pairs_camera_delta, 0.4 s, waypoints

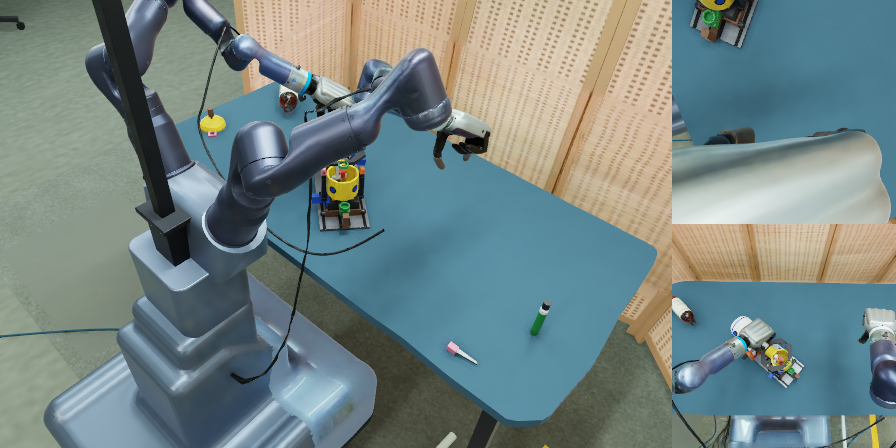R 258 -139 1177, -10 60 80, 88 -32 35, 55, tips -13 84 129, -27 129 150, -30 77 98, -43 78 81, -58 81 72. L -1 -234 1388, 3 88 48, 98 -11 14, 17, tips -3 93 113, 16 109 145, 17 78 90, 32 83 76, 51 85 69. Camera 994, 1 -72 -69

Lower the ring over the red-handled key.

R: position x=+0 y=+0 z=+0 rotation rx=+0.4 ry=+0.4 rz=-0.2 grip=+5 thumb thumb_x=+0 thumb_y=+1 thumb_z=-1 index index_x=+0 index_y=-1 index_z=+0 ring ring_x=+0 ring_y=+0 ring_z=+0 | L: position x=+11 y=+20 z=-1 rotation rx=+0.0 ry=+2.3 rz=+2.3 grip=-17 thumb thumb_x=+0 thumb_y=+0 thumb_z=+0
